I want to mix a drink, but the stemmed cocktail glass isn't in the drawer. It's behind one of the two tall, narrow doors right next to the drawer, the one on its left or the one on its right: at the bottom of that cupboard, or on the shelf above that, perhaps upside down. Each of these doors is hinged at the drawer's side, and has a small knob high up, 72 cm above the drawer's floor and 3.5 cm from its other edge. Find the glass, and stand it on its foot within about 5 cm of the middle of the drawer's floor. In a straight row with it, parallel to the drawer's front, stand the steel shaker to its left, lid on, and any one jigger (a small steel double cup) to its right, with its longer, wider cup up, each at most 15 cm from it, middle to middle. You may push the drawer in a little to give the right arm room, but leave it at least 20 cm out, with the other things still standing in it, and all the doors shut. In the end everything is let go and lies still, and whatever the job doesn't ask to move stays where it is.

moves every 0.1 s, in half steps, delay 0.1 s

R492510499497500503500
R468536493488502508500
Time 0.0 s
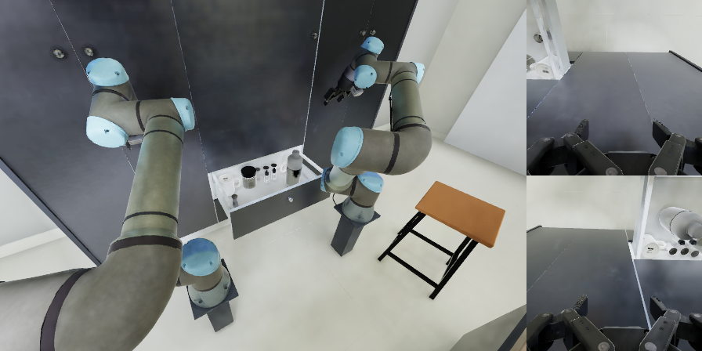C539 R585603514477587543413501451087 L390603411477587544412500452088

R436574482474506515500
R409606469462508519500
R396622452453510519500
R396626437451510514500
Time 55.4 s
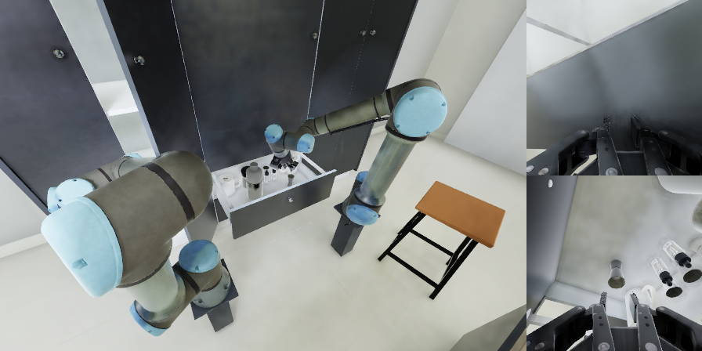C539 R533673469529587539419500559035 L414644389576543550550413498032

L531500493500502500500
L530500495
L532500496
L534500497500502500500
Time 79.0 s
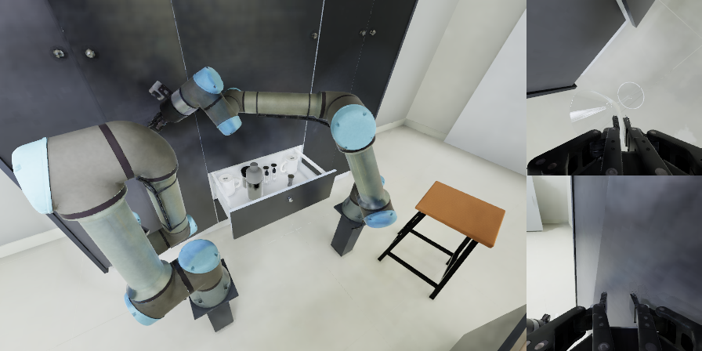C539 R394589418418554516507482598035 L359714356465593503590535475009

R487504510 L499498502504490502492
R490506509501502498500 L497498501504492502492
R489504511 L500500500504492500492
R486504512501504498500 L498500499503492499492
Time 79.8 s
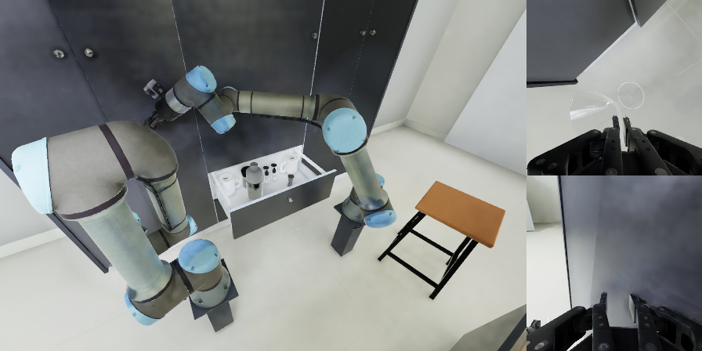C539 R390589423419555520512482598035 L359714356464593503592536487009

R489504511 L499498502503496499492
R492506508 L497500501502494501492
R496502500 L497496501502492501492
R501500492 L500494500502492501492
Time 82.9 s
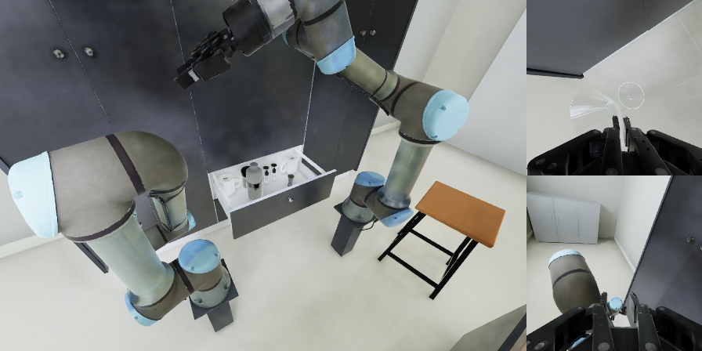C539 R465528349416552486474484595035 L359708356464593504593536501009

R611462462499486502500
R596466467499488502500
R521496491
R496504498
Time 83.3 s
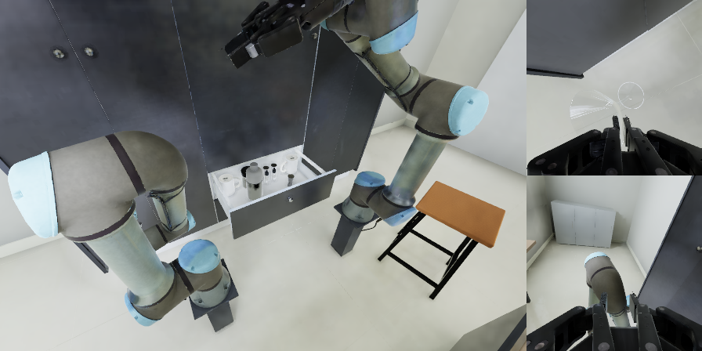C539 R485520342416550478466484593035 L359708356464593504593536501009

R496504498
R496504498
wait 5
L502498505
L504492526
L510480554505502498492
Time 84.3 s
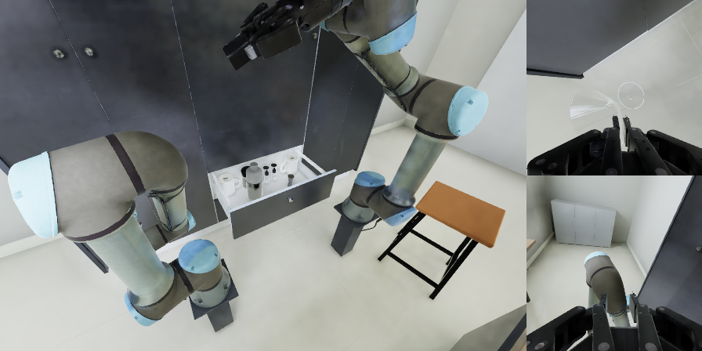C539 R484520342417551478466484593035 L359708358464593504593536501009

L517466583509502495492
L530452604511502494492
L546440619510500491492
L563430624510500491492
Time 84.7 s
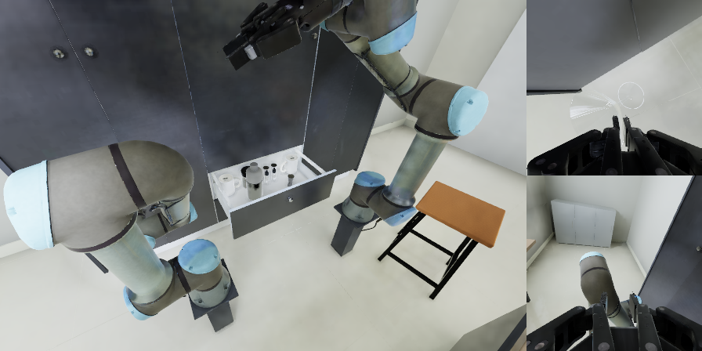C539 R484520342417551478466484593035 L364700375468594510595532502009

L579420622512500488492
L596410614512502488492
L608402599512502488492
L617400579510500487492
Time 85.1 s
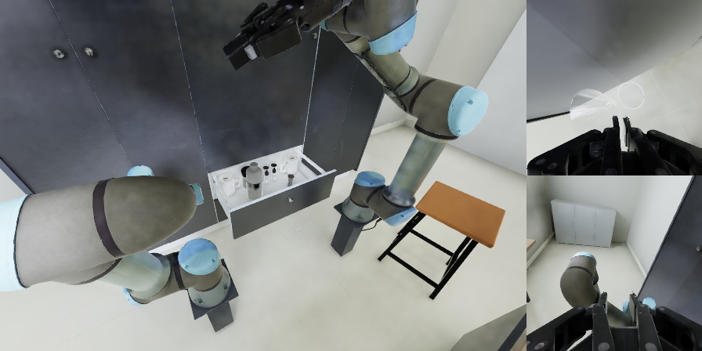C539 R484520342417551478466484593035 L380684396475596516597524504009

L619402556508500486492
L615406535505500487492
L606414516503500488492
L590426503502500490492
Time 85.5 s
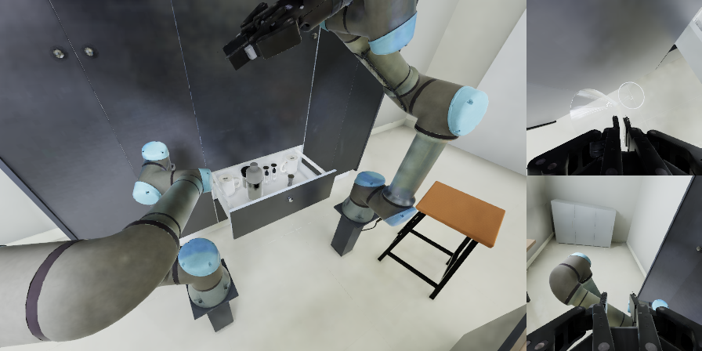C539 R484520342417551478466484593035 L401667404483597520599516505009

L572440493502500490492
L554456490500500494492
L532472490
L515488495
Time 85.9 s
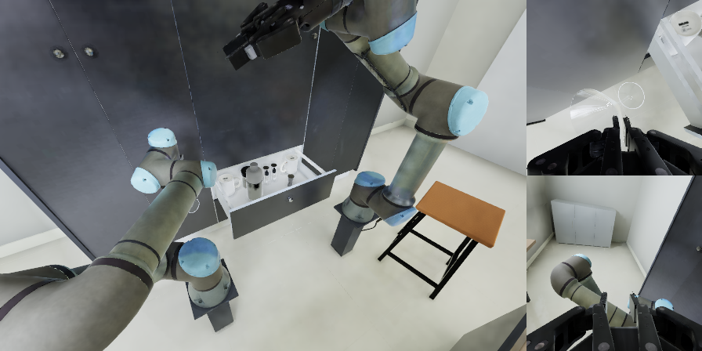C539 R484520342417551478466484593035 L412658402488597520599512505009

L503496499
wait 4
L504494506
L520474526500506500492
L542446555499512502492
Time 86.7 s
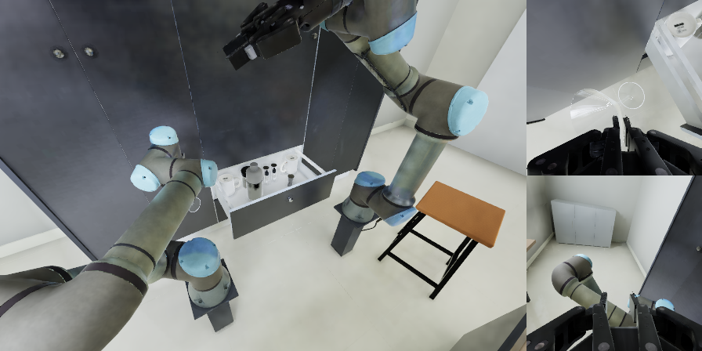C539 R484520342417551478466484593035 L414656404488597520599512504009

L570418581497518503492
L595400598496520505492
L623386610496522505492
L650380613497526507492
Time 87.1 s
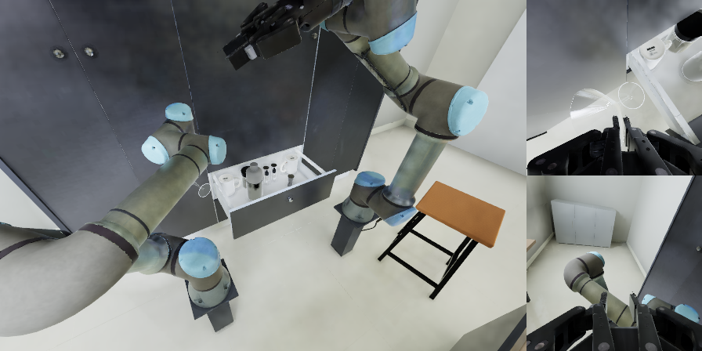C539 R484520342417551478466484593035 L427642418488597520599514493009

L674378607497528507492
L689384592499530508492
L699392574499528508492
L696406554501526509492
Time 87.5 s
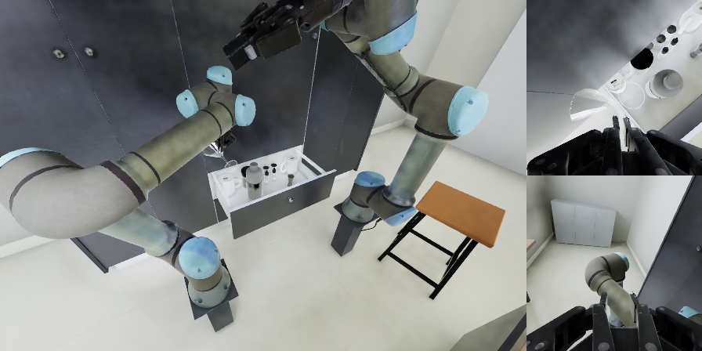C539 R484520342417551478466484593035 L463617438487597521595519474009

L684420536501522507492
L658436521502520505492
L624454509500516504492
L577472502498510504492
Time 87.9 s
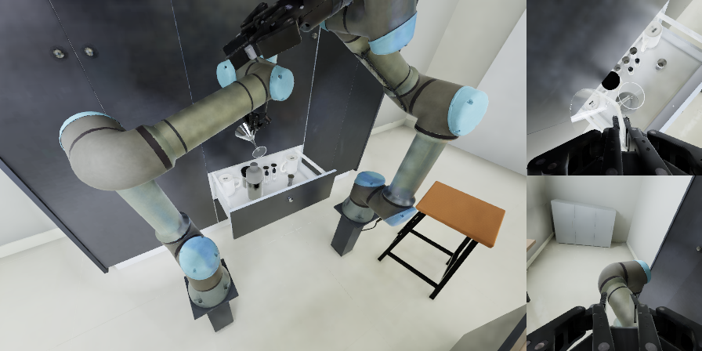C539 R484520342417551478466484593035 L493605443486596524590523462009

L533490499
L506498500
hold
hold
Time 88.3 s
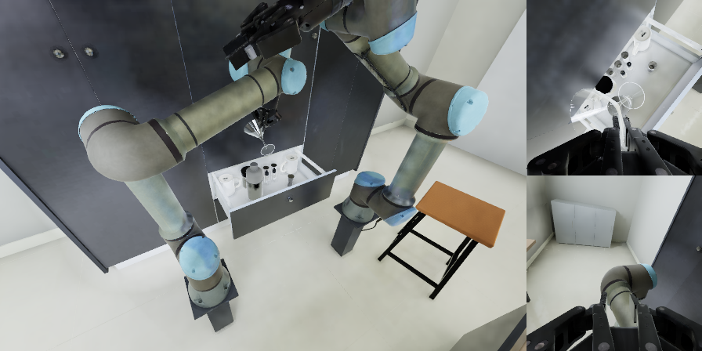C539 R484520342417551478466484593035 L497603443485596523589523460009

hold
L510516506499498502492
L533558525494494510492
L564620549487488521492
L587680562482484532492
L591718562483482536492
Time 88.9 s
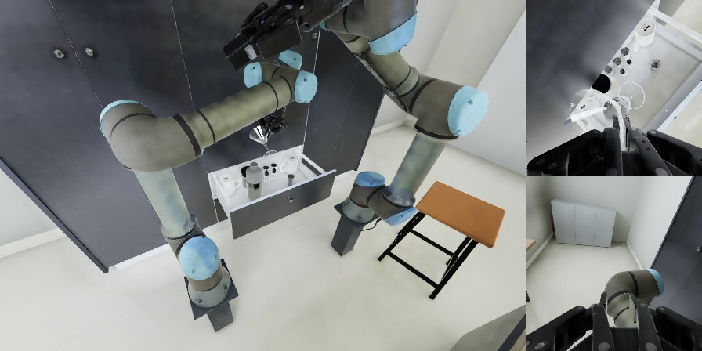C539 R484520342417551478466484593035 L507621450474595516588530464009

L581736551484482539492
L563728537486484538492
L543694522489486532492
L524630510493492521492
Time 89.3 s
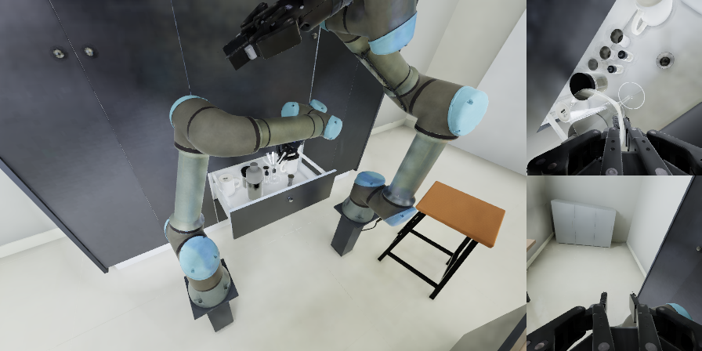C539 R484520342417551478466484593035 L519663458451587503582548469009

L509560504498496510492
L502514501
hold
hold
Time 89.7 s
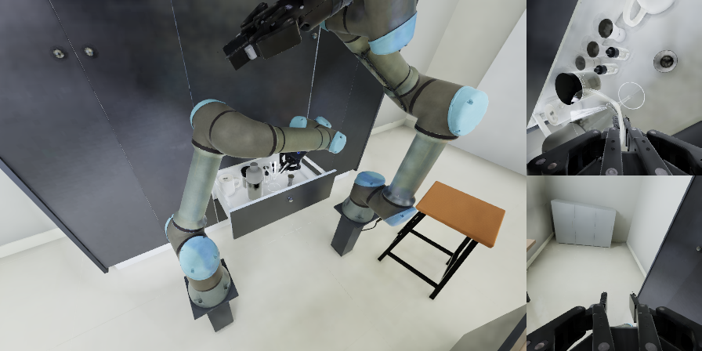C539 R484520342417551478466484593035 L520670458447585501581551470009

hold
L500512500
L501524503
L503534503
L501522503
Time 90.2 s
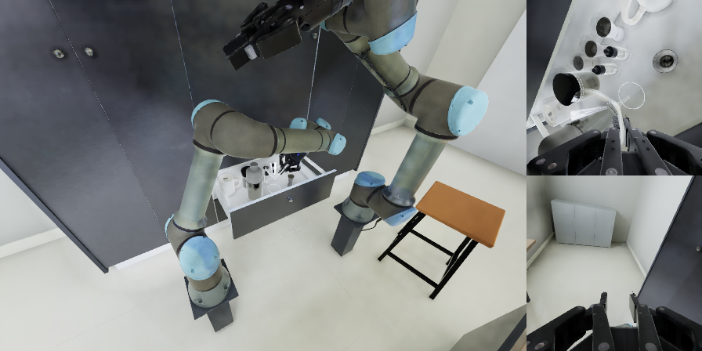C539 R484520342417551478466484593035 L520672458447585501581551470009

L499516502
L499512502
L499514502
L499512502
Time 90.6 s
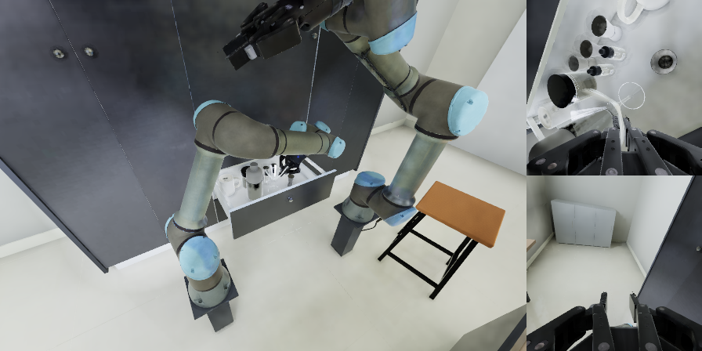C539 R484520342417551478466484593035 L521676458447585501581551470009

L500508500
L500506500
L498502499500500500524
L499500502500500500524
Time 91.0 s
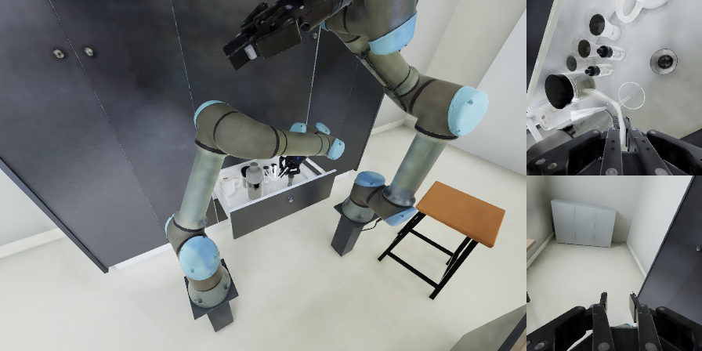C539 R484520342417551478466484593035 L521677458447585501581551470009

L499500502500500500524
L499498502500500500513
L500500500
hold
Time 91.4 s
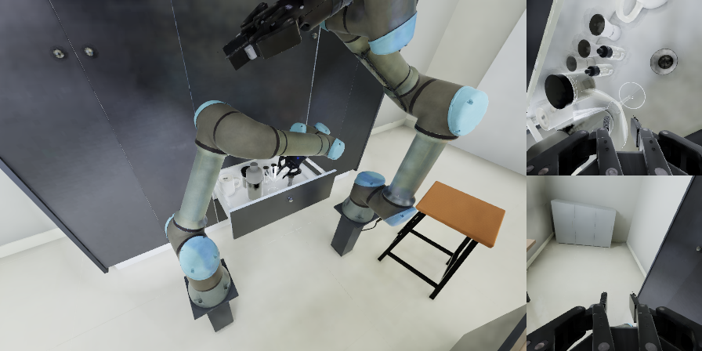C539 R484520342417551478466484593035 L520677458447585501581551470032

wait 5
L506490500
L513480501
L518472499
L518472499
L518472499
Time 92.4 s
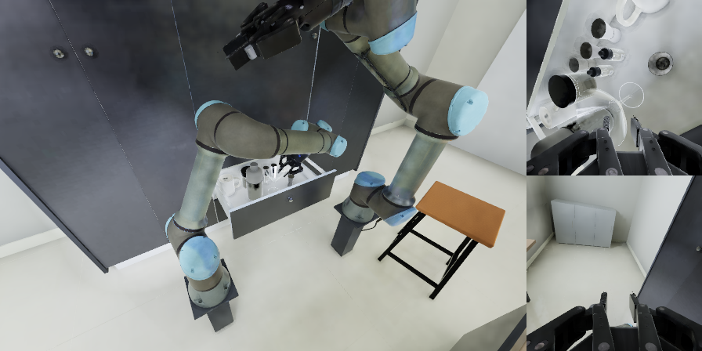C539 R484520342417551478466484593035 L522674459447585501581551470032

L520472500
L519472497
L519472497
L513482499
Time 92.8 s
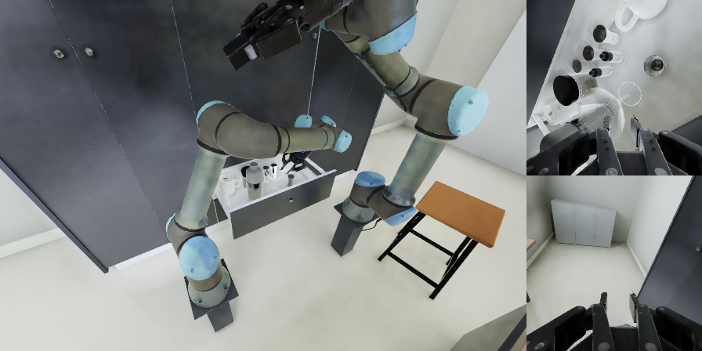C539 R484520342417551478466484593035 L526668458447585501581551470032

L511480500
L507476499
L509468499
L509468499
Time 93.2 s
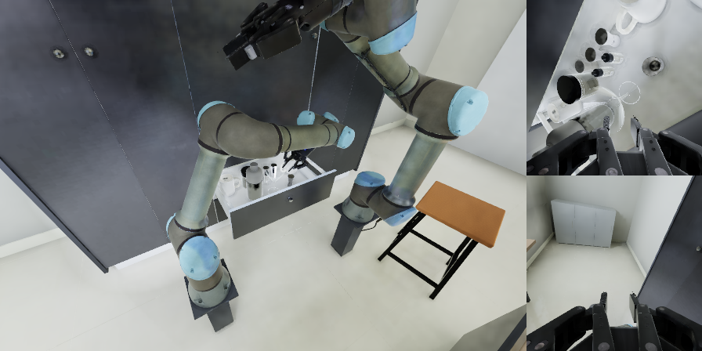C539 R484520342417551478466484593035 L528664458447585501580551470032

L509466499
L510466498
L510464498
L507472499
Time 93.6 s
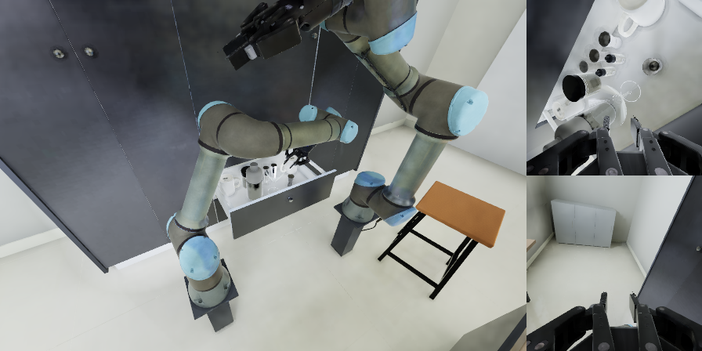C539 R484520342417551478466484593035 L529658458447584501580551470032

L504472500500500500540
L503470499500500500540
L501464498501500498540
L501466498501500498540
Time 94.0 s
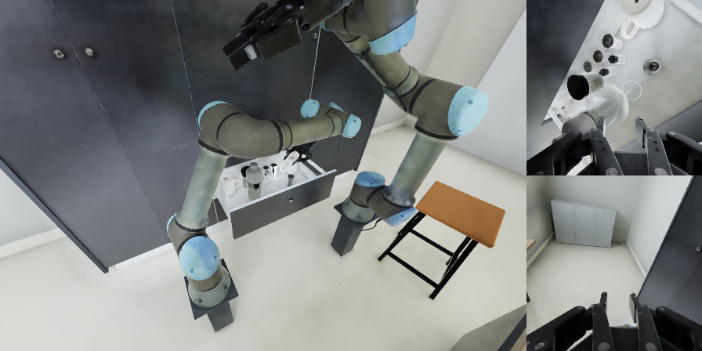C539 R484520342417551478466484593035 L530654458446584501580551470052

L500464500501500498530
L500464500500500500517
L500470500500500500505
L500480500
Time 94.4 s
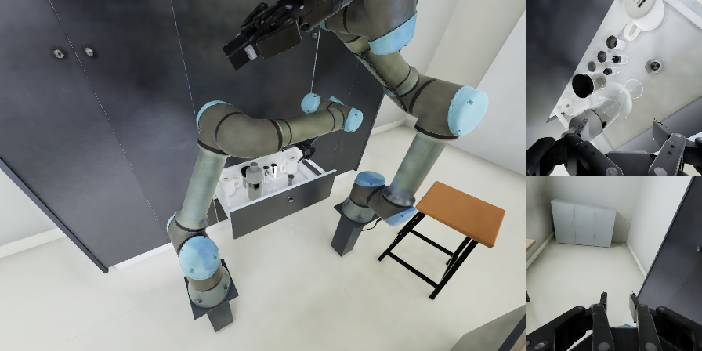C539 R484520342417551478466484593035 L530648458447585501580551470088

L500492500
hold
hold
hold
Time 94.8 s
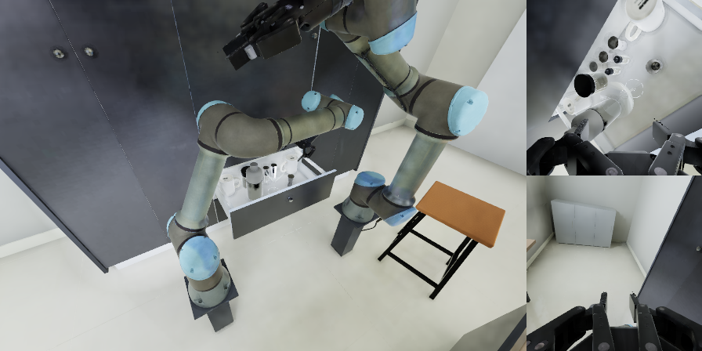C539 R484520342417551478466484593035 L530647458447585501580551470088

hold
hold
hold
hold
